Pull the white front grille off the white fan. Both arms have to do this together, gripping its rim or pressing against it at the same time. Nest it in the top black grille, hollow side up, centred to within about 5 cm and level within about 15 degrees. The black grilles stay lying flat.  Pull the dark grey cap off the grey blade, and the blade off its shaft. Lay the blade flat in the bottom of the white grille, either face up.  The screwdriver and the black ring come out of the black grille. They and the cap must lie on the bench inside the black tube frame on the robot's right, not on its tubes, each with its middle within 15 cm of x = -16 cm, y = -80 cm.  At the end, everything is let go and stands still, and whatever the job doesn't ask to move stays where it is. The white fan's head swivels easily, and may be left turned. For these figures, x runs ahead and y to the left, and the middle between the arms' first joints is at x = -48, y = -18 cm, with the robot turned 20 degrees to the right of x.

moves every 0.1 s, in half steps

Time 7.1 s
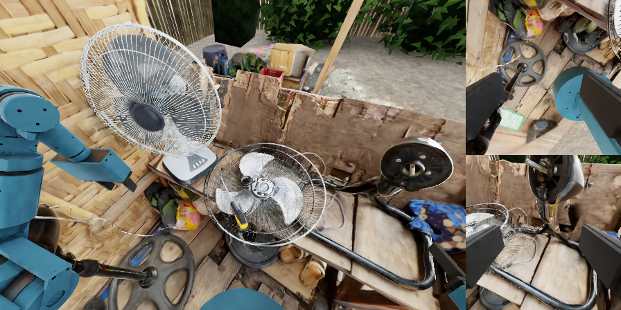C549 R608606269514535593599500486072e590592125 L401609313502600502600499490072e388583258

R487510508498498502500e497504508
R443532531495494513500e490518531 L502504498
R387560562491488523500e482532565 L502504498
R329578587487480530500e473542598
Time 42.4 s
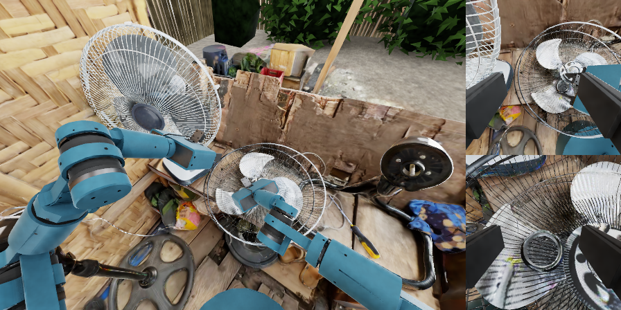C549 R496653333467574558587500549072e567581231 L473593333537574556583500444067e396584258

R498522500e504486516
R502524502
R502528502
R500528500
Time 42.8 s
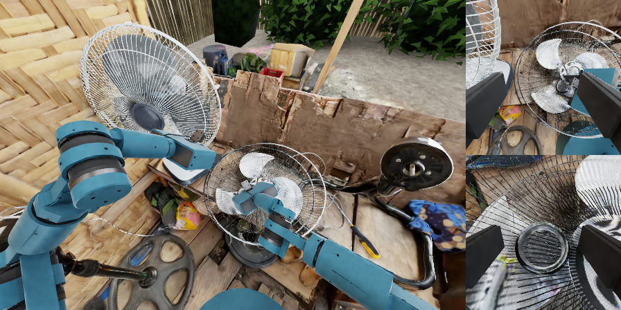C549 R496658334467574559587499550072e565579232 L473593333537574556583500444067e396584258

R498514498500500500495
R500504500500500500495
R500500500500500500493
R500500500500500500493
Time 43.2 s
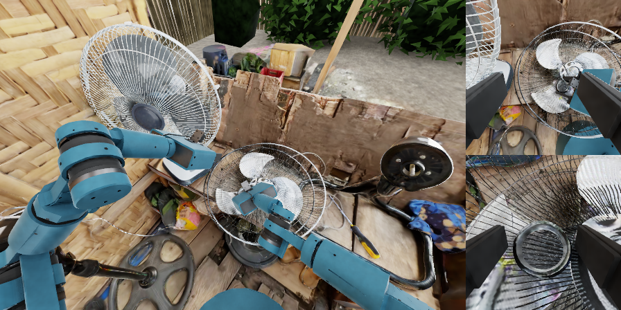C549 R496659334467574559587499550063e564579232 L473593333537574556583500444067e396584258

R498500500500500500493
R498500500500500500493
R500500500500500500493
R500500500500500500493
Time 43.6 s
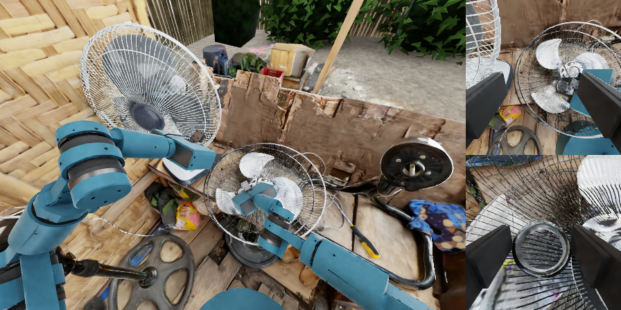C549 R496659334467574559587499550055e564579232 L473593333537574556583500444067e396584258

R500500500500500500493
R500500500500500500495
R500500500500500500495
R502468498500500500506
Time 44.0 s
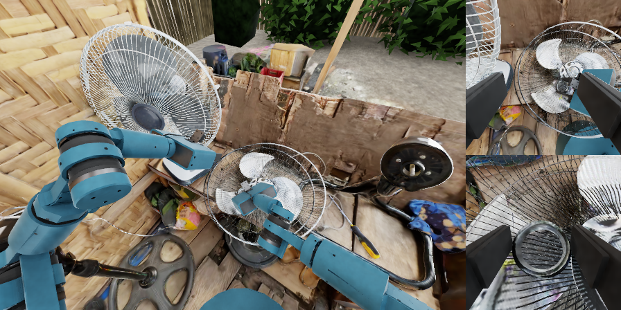C549 R495658333467574558587499550055e566579232 L473593333537574556583500444067e396584258

R503436496
R526426481e588506516
R551432468e608510507
R566436462
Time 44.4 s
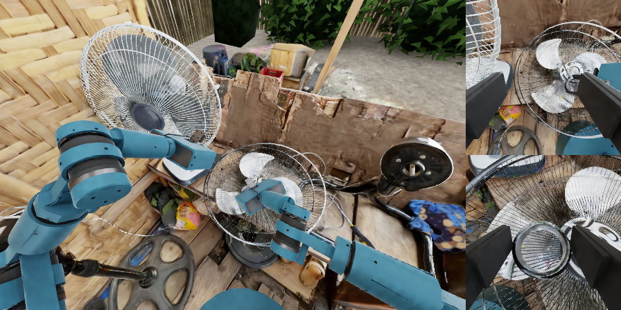C549 R502643328467574558587499550055e582581233 L473593333537574556583500444067e396584258

R565434458
R569436453
R569436453
R567436454
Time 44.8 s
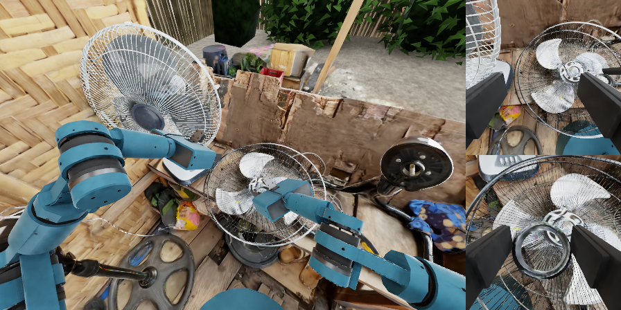C549 R515629318467574559587499550055e600583229 L473593333537574556583500444067e396584258

R567436456
R567436456
R567434454
R539462475
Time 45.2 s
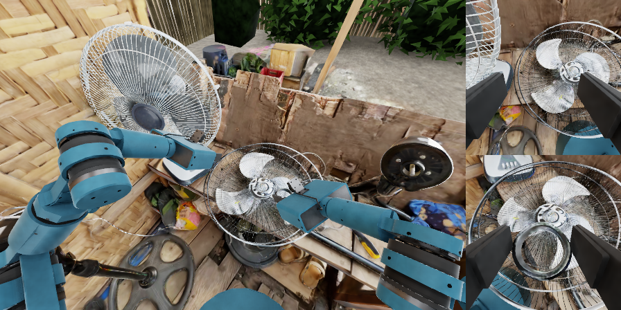C549 R529616309467574559587499549055e613582226 L473593333537574556583500444067e396584258

R511492495
R500500500
hold
hold
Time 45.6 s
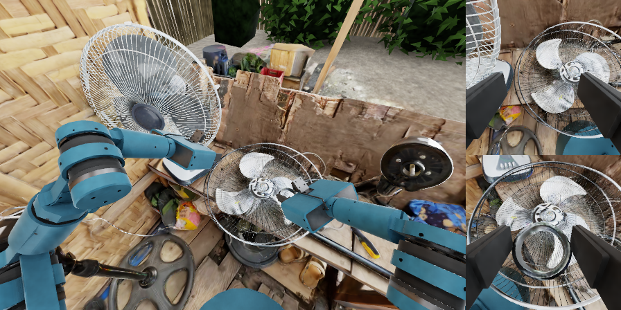C549 R530616309467574559587499549055e615583224 L473593333537574556583500444067e396584258

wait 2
R513504507500506502500e499506490
R547514525501518508500e502524464
R599536538501534512500e506542429
R654564538501548512500e508552398
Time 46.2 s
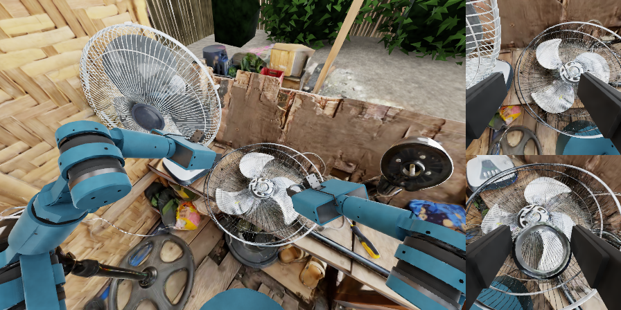C549 R544620315474571565594504533055e615588214 L473593333537574556583500444067e396584258

R701594516499556508500e509554376
R736620482496558502500e510548362
R745630444493556495500e507538360
R728624416491548491500e503524373
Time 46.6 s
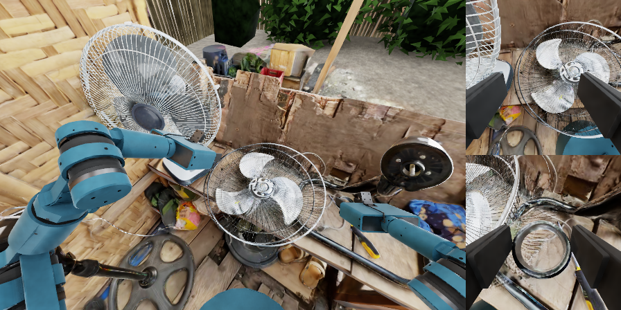C549 R592643310502572570600504493055e617597188 L473593333537574556583500444067e396584258

R681600412491534491500e502514399
R611564434493520493500e501506437
R541524473498508496500e501502478
R505504495
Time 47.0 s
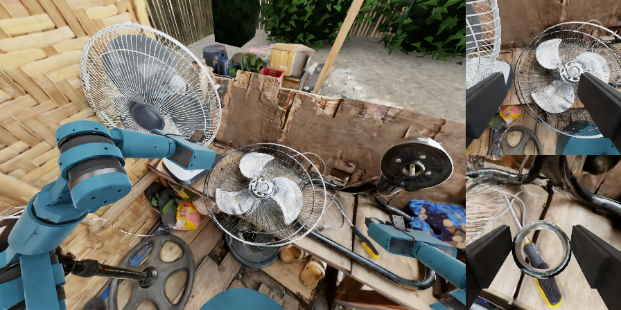C549 R614655299515574565598499479055e617599175 L473593333537574556583500444067e396584258

hold
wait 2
R507512505e501500506
R520538518e500500516
R537570526e499500526
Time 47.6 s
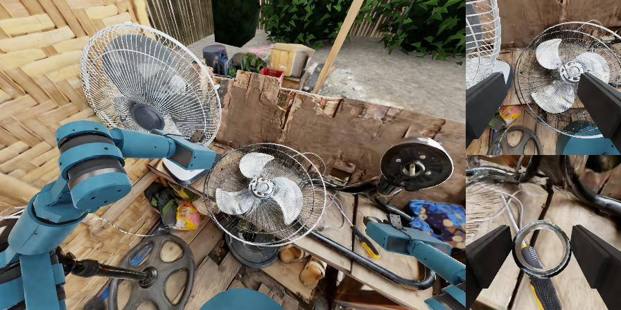C549 R616661302514574566598499480055e617599177 L473593333537574556583500444067e396584258

R548586529e498498534
R551588522e498498534
R546574513e498498531
R531546506e498498520
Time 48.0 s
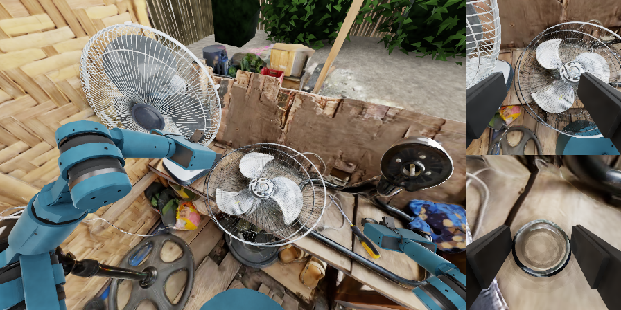C549 R626678305514574565598499480055e617599183 L473593333537574556583500444067e396584258

R512518503e499498510
hold
hold
hold
hold
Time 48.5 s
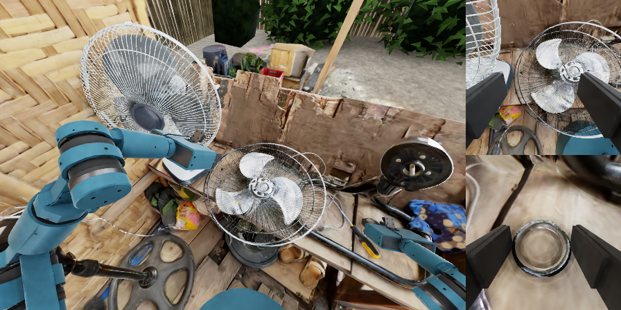C549 R627679306514574565598499480055e617598184 L473593333537574556583500444067e396584258

R500500500500500500514
R500500500500500500514
R500500500500500500507
hold
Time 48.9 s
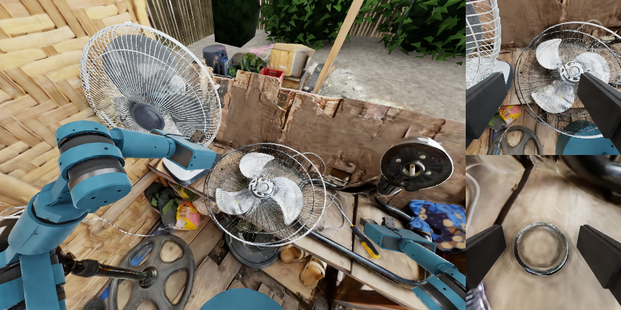C549 R627679306514574565598499480069e618598184 L473593333537574556583500444067e396584258

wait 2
R498456500
R496414500
R471402497504492500500
R447408492508484499500
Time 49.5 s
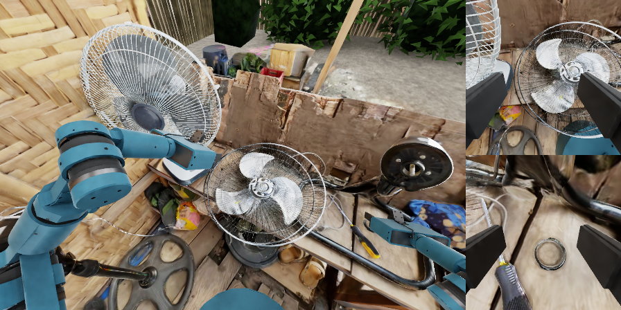C549 R622661306512573568598500483069e622597181 L473593333537574556583500444067e396584258

R434414488510482499500
R430414488510484499500
R430412488508484499500
R430412490508482499500
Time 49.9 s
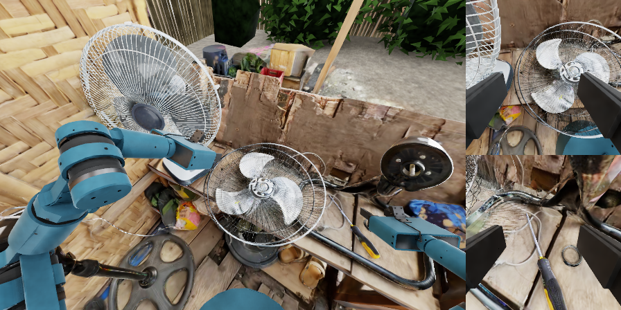C549 R606642304503568573600500495069e624596176 L473593333537574556583500444067e396584258

R430412490510482499500
R430412490510482501500
R459450495506490501500
R492488499
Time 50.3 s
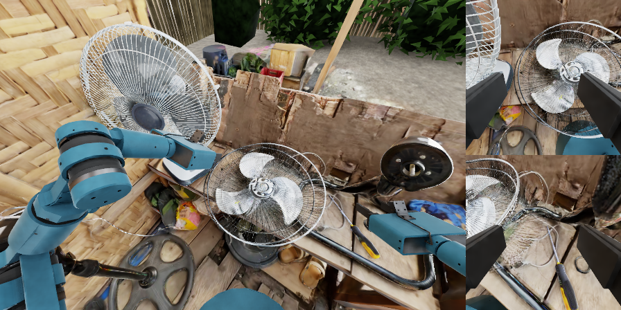C549 R595629303496563577600501505069e626595175 L473593333537574556583500444067e395584258

hold
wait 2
L480460519511494495495
L460420537521490489495
L453408542525488489493
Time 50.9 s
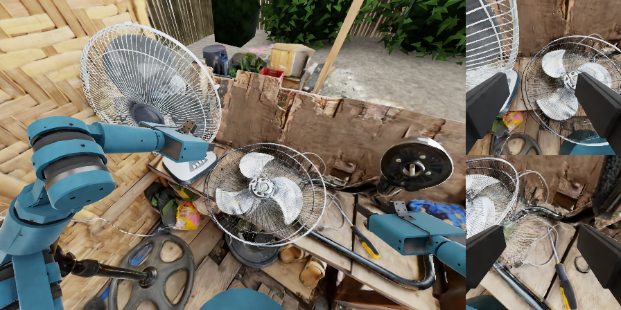C549 R595629303496563577600501505069e626595175 L468583337538566564585502448061e393583259

L453406544525488489493
L455406544523490489493
L453406544523490489493
L453406544525488487493
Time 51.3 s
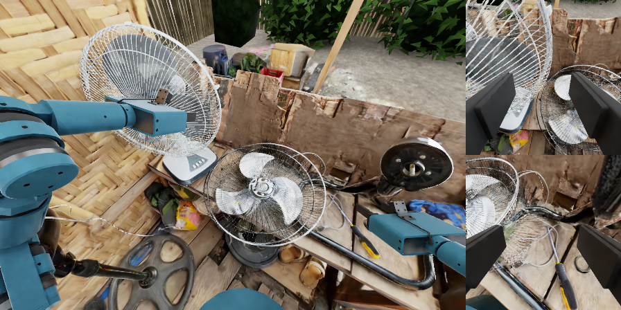C549 R595629303496563577600501505069e626595175 L458562347537550578590503456050e388581261

L453406542525488487493
L453406542523488489493
L453406542523488489493e472480517
L453406542525490487493e472480515
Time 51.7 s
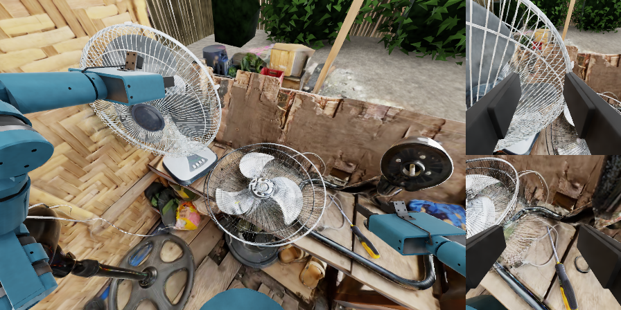C549 R595629303496563577600501505069e626595175 L448542356534532588593501464039e384578264

L451406544525490489493
L447414547523488489493
L447418549523488489493
L442430553521490489493
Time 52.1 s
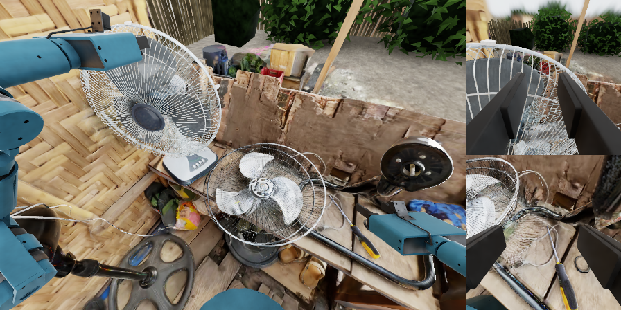C549 R595629303496563577600501505069e626595175 L437523366529513595596499471027e381575266

L436440558519490490493
L451466542513492494493
L473486525506496497493e476492503
L480492520504498498493e476490503
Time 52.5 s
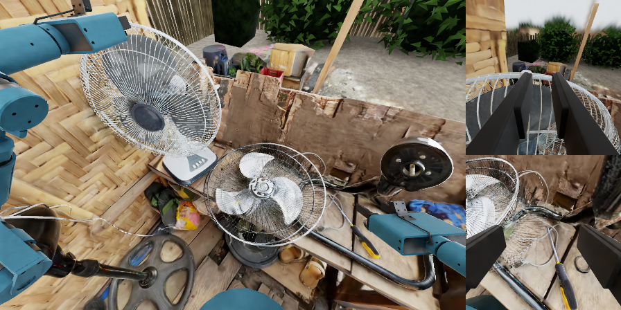C549 R595629303496563577600501505069e626595175 L429517374525503597597497476016e377573267

L478492519504498500493
L480494519504498498494
L480492519504498498495
L480492519504498498495
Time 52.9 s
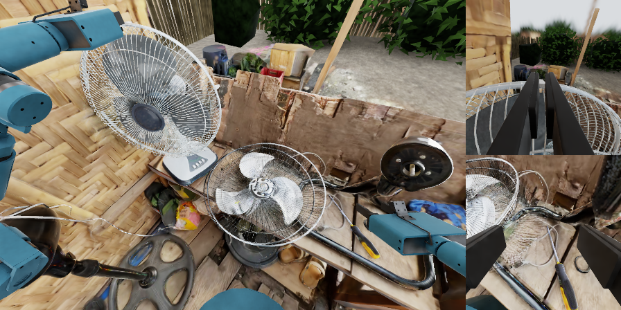C549 R595629303496563577600501505069e626595175 L425515378523500597597497477003e374572267

L482492516504498498495
L484494516504498498500
L484494516
L486496514504498500500
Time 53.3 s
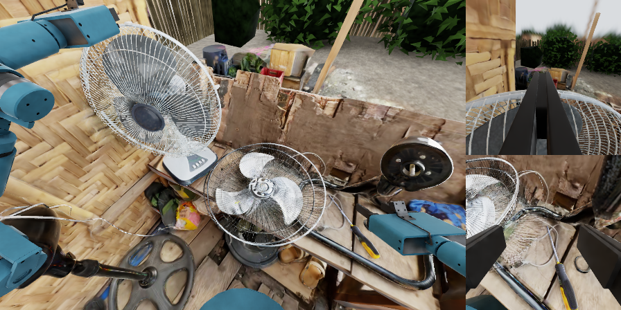C549 R595629303496564577600501505069e626595175 L421513381522497597597496478000e373572267

L487494512504498500506
L489496509
L489496509502500498500
L491496509
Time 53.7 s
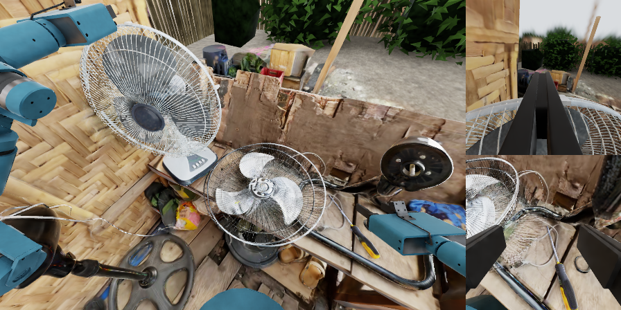C549 R595629303496564577600501505069e626595175 L419513384522495597597496478000e372572267

L491498509502498500500
L493498507
L495498507e490496501
L493498507
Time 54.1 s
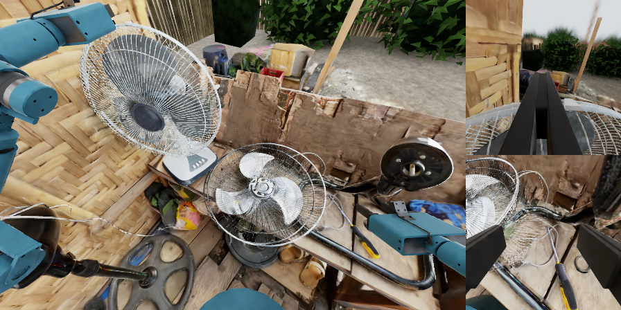C549 R595629303496564577600501505069e626595175 L417512385521494598598496479000e372571267

L493498505502500498500
L495498505
L497500504
L496500502
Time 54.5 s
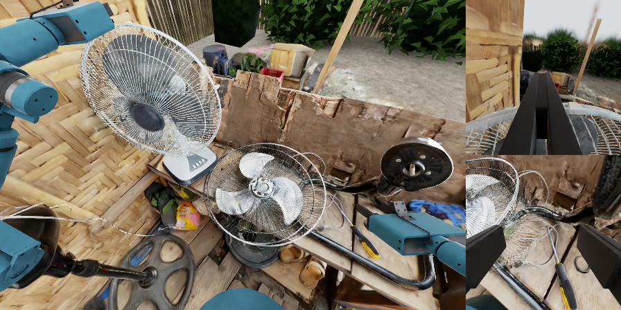C549 R595629303496564577600501505069e626595175 L416512386521493598598495479000e371571267

L496498502502498500500
L497498504
L497500504e490496501
L496498502
